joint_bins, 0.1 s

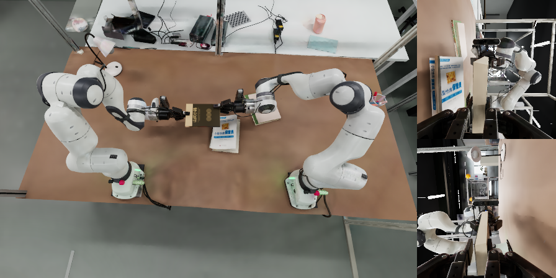R joints -14 45 50 -124 100 127 -76, 393 6 186, -9 100 0, 0 0 -100, 26. L joints 3 21 -17 -150 -102 99 81, 342 169 177, 2 -100 0, 0 0 100, 20. Camera -179 16 1190, 34 2 -94, 5 -100 0

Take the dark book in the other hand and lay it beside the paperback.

122 124 127 123 126 124 129 160 128 128 128 128 128 128 128 0
